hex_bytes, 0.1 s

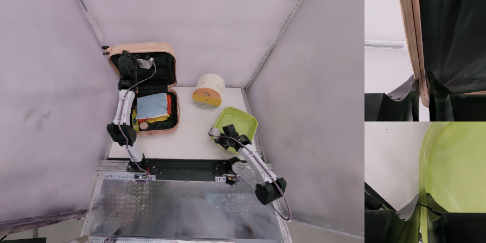R 271 878 310, -25 91 34, 55 -16 82, 4. L -322 473 720, -9 -9 99, -1 100 9, 6. Camera 969, 0 87 49, 100 0 0

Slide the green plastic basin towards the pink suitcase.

7FC8027FF7FF80380BFFF8017FB8167FA7F27FFFFF
